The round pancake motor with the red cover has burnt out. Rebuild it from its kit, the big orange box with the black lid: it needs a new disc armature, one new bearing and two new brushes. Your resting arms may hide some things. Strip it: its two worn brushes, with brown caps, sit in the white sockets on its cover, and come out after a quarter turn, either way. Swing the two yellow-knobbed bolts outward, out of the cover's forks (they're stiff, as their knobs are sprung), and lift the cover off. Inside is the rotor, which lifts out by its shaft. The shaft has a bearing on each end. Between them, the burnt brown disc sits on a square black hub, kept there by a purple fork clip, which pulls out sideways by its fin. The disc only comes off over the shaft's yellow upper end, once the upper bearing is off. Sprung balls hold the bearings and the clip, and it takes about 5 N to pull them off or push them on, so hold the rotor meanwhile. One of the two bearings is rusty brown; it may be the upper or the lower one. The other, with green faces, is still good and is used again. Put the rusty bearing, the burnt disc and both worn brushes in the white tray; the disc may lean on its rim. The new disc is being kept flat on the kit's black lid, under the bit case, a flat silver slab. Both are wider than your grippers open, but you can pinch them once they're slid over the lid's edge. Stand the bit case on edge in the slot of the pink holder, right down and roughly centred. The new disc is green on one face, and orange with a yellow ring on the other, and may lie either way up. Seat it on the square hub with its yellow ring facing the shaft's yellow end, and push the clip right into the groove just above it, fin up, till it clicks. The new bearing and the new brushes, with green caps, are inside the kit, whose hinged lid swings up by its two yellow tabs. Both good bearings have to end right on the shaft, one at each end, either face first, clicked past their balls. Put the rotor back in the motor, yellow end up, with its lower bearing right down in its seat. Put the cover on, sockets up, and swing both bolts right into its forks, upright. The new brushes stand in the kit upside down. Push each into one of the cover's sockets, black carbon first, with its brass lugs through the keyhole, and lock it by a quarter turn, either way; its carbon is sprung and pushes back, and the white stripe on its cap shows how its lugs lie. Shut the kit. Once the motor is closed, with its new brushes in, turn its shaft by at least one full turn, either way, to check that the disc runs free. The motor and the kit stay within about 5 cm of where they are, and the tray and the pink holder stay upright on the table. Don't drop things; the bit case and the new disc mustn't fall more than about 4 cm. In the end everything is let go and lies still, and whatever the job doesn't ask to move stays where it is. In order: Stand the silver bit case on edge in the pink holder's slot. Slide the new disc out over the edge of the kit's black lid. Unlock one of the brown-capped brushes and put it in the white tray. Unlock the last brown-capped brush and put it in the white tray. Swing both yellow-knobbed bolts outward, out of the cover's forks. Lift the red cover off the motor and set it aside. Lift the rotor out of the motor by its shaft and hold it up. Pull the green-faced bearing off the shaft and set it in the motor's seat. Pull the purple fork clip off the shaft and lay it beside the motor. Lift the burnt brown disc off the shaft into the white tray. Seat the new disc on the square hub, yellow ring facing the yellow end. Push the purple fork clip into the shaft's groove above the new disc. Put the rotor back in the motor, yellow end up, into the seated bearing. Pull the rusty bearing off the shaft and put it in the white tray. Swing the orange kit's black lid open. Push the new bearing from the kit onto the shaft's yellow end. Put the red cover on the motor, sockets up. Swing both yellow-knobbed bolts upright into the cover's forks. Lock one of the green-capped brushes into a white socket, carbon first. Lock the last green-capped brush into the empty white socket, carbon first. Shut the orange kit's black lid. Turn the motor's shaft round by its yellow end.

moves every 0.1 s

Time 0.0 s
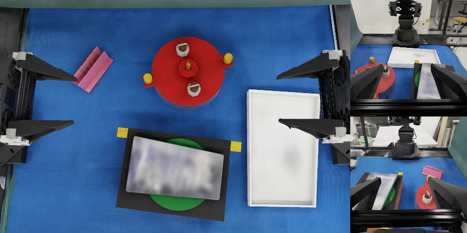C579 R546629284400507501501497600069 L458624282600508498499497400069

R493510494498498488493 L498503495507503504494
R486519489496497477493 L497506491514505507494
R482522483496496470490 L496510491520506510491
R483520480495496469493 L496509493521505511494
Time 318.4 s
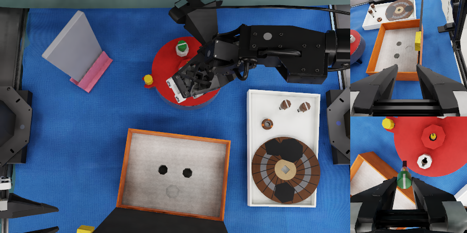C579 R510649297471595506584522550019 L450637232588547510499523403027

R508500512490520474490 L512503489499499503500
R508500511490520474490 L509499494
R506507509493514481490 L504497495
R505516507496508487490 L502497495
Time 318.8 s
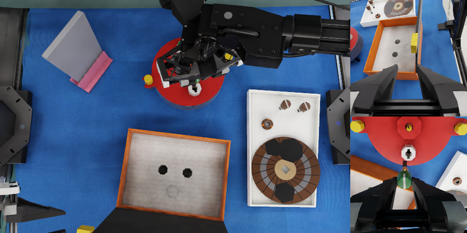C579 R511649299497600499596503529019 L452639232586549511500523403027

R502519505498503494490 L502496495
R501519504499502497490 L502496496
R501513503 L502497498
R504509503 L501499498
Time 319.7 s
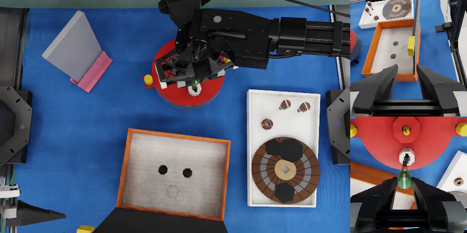C579 R511654300500600498596500527019 L452638230587549510499522402027

R502502502
R502501501
hold
hold
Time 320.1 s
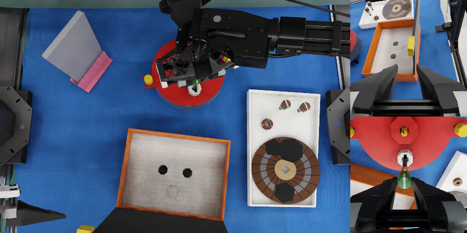C579 R511655300501600498596499527019 L452638230587549510499522402027

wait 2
R501500500500499501490
R503501500
R502503499
R500502499
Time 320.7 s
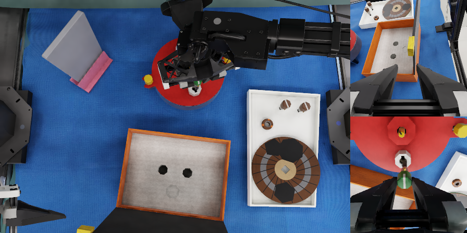C579 R512657300502600498596499527019 L452638230587549510499522402027

R499503499
R500502499
R500503499
R501505499
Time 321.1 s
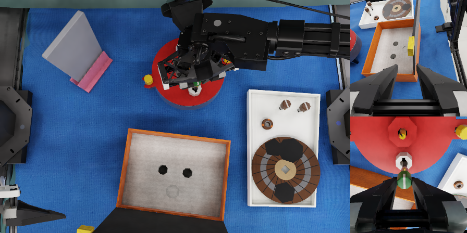C579 R512658301501600498596500527019 L452638230587549510499522402027

R500505499
R500507499
R500507498
R500507499
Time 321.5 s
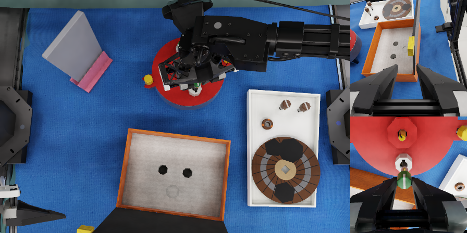C579 R512660301500600498596500527019 L452638230587549510499522402027

R500508499
R500509498
R500508499
R500509499
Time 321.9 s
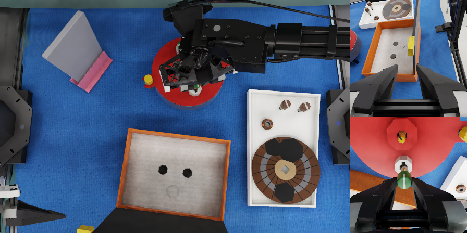C579 R512662301500600498596500527019 L452638230587549510499522402027

R500509499
R500508498
R500508498
R501510499500500499490
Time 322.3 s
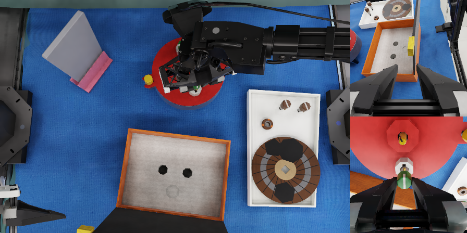C579 R512664301500600498596501527019 L452638230587549510499522402027

R501510499
R501510499
R501510498
R501509499
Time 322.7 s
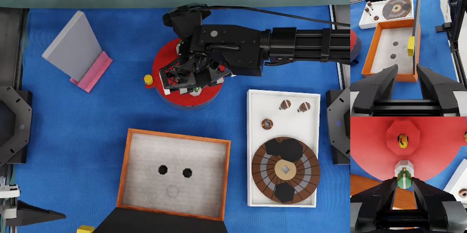C579 R512667301500600498596500527019 L452638230587549510499522402027

R501509499
R501509498
R501509499
R501507499
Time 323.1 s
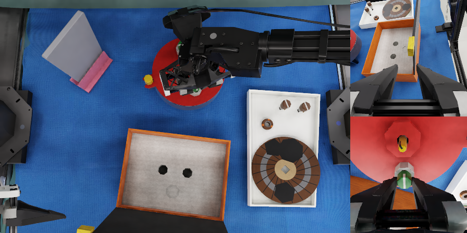C579 R512669301500600498596500527019 L452638230587549510499522402027

R500505499
R500500500500500500490
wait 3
R500502500
R499502499501499499490
R500502499501477499490
R500502500500455499490
R499502500500443500490
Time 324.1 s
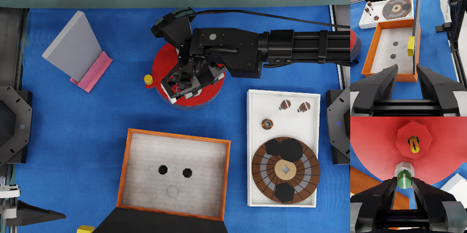C579 R512669301501600499580500560019 L452638230587549510499522402027

R499503500500441500490
R499503500500441500490
R499502500500440500490
R499503499500440500490
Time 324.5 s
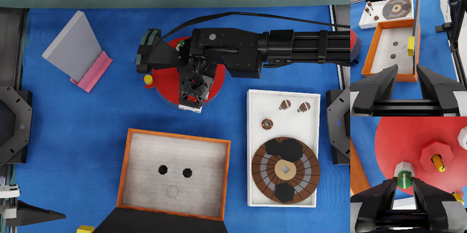C579 R513669303501600500515500599019 L452638230587549510499522402027

R499503499500440500490
R499503499500463500490
R498503499500486500490
R499503498499497500514
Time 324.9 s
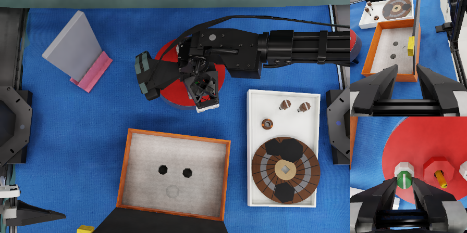C579 R513669304501600501474499596020 L452638230587549510499522402027

R498502499499499500513
R499503498499499500511
hold
hold
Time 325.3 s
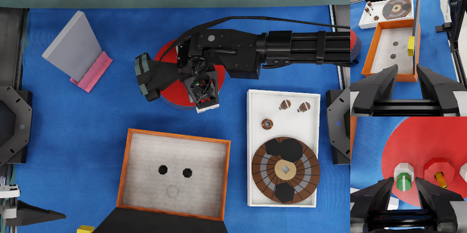C579 R513669304501600501472500596031 L452638230587549510499522402027

hold
hold
R499487500
R498474500500500502500
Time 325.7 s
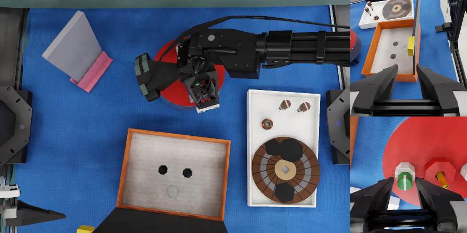C579 R513669304502600500472501596031 L452638230587549510499522402027

R497468500501500502500
R497466500
R497475500
R497482500
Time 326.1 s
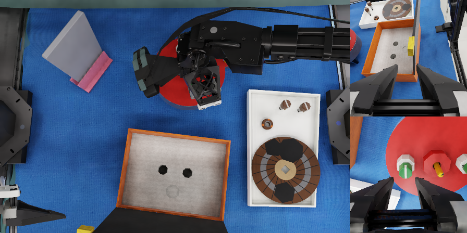C579 R514663304503600500473501596031 L452638230587549510499522402027

R497488500
R496488500
R496489499
R496488500
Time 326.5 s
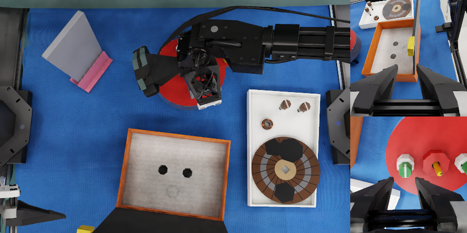C579 R513661304502600500472500596031 L452638230587549510499522402027

R497492500
R498495499
R499498499
hold
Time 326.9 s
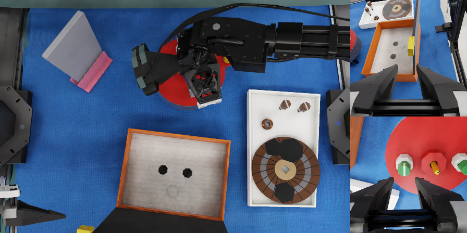C579 R513660304500600501473500596031 L452638230587549510499522402027

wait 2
R498501504499488499500 L508501499
R497503509499476498500 L515502498
R497504513500470498495 L522502497
R497507515500470498500 L523502497
